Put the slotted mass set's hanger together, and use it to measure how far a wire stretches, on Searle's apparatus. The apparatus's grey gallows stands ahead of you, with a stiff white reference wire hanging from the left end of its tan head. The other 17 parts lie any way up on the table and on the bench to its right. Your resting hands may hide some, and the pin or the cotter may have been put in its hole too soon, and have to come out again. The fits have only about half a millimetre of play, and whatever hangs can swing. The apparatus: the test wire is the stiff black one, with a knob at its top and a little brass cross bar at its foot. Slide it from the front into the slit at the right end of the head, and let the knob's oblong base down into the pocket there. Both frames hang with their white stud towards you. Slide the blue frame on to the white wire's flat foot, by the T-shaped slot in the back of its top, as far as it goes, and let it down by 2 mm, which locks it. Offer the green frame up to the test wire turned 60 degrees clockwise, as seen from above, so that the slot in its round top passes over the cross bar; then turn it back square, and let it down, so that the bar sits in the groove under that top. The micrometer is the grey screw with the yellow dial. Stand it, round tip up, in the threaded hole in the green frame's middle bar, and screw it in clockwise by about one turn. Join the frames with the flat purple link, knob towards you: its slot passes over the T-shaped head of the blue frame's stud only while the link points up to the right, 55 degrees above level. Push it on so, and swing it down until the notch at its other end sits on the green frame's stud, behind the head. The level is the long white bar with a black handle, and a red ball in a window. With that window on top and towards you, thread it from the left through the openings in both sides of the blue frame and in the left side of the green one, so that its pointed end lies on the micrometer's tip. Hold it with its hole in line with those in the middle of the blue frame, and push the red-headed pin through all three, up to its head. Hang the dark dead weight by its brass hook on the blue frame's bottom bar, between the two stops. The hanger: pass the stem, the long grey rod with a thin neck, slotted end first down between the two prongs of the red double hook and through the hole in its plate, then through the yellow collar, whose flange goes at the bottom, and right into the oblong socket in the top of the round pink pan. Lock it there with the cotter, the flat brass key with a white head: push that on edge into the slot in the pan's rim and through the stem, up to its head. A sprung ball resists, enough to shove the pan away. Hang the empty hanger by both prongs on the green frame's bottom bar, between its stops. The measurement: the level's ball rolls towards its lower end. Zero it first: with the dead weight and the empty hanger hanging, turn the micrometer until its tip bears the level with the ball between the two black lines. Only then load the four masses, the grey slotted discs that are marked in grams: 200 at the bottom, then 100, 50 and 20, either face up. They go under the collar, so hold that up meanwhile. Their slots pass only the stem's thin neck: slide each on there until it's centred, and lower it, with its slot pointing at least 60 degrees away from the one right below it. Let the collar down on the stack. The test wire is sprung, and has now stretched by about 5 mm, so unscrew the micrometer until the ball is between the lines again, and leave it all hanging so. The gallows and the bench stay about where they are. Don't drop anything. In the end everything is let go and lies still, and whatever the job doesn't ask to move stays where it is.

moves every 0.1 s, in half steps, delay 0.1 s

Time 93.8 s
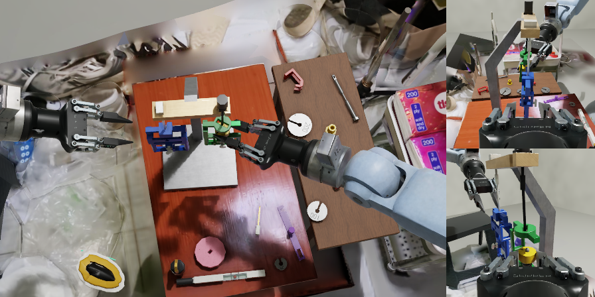C572 R500770347413528541544503590028e631710267 L461761341587549506507501400038e378700251

R497500492498536502490
R495500492498536502490
R495500490498534500490
R495500492498534500490
R495502492498536500490
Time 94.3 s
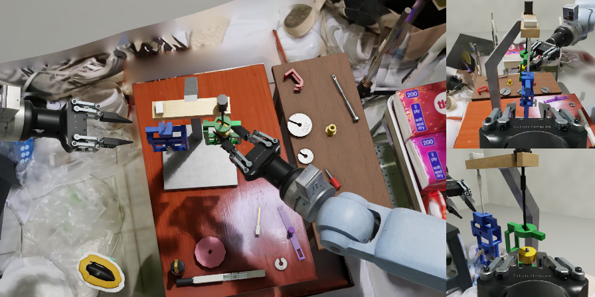C572 R501770348432528568571502570028e629717262 L461761341587549506507501400038e378700251

R495502492498536502490
R495502490498530502490
R497502492498524500490
R498502496498512500490e481530485
R498502496e493514486
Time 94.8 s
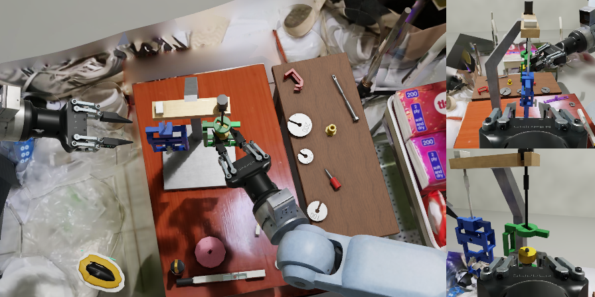C572 R500770347453528584588503548028e621729261 L461761341587549506507501400038e378700251

R504502500500502500514
R502500500500500500512
R502500500498500500510
hold
R500496502
